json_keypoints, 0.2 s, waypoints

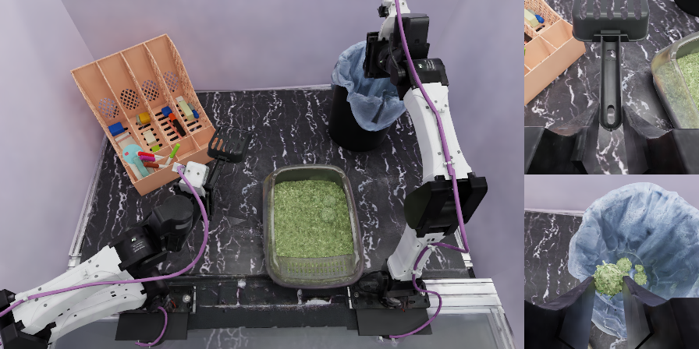R 499 -268 355, 88 8 -46, 9 -100 0, 31. L 218 150 221, 91 -30 -27, -32 -95 -2, 21. Camera -182 6 952, 51 1 -86, -1 -100 -2
{"right": {"points": [393.2, -277.7, 410.6, 496.9, -243.1, 355.0, 501.5, -293.5, 355.1]}, "left": {"points": [108.6, 186.0, 253.3, 211.8, 130.4, 220.2, 224.9, 169.7, 220.9]}}

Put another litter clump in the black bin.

{"right": {"points": [453.3, -308.4, 395.5, 558.1, -299.0, 336.9, 558.0, -319.0, 337.0]}, "left": {"points": [108.7, 186.1, 253.3, 215.2, 140.7, 220.3, 221.5, 159.7, 220.7]}}
